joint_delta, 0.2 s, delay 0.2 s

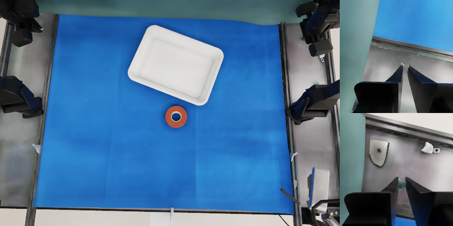R joints -41 94 54 -47 16 77, 279 -510 42, 6 -28 -96, -98 -21 0, 12. L joints 87 98 57 -50 18 90, 286 466 42, 6 -30 -95, -98 -20 0, 6. Camera -162 10 791, 20 -3 -98, 1 -100 3

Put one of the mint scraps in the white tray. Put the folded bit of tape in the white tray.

R576467551386504581499 L430436515444499426495
